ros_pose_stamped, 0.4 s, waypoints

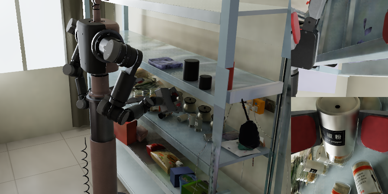R 492 -44 123, 77 57 -29, 8 -53 -85, 8. L 302 79 183, 68 -63 37, 9 57 82, 106. Base. Camera -513 -1776 869, 38 86 -34, 91 -41 0
right_pose: {position: {x: 0.4916, y: -0.0440, z: 0.1234}, orientation: {x: -0.782, y: 0.176, z: -0.388, w: 0.454}}
right_gripper: {position: 0.0084}
left_pose: {position: {x: 0.3025, y: 0.0788, z: 0.1828}, orientation: {x: 0.446, y: 0.343, z: 0.135, w: 0.816}}
left_gripper: {position: 0.1058}
base: {forward: 0.0000, left: 0.0000, turn_left: 0.000}

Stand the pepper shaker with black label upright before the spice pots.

right_pose: {position: {x: 0.5045, y: -0.0297, z: 0.1094}, orientation: {x: -0.814, y: 0.081, z: -0.437, w: 0.374}}
right_gripper: {position: 0.0000}
left_pose: {position: {x: 0.3027, y: 0.0788, z: 0.1831}, orientation: {x: 0.446, y: 0.344, z: 0.135, w: 0.815}}
left_gripper: {position: 0.1055}
base: {forward: -0.0002, left: -0.0002, turn_left: 0.000}
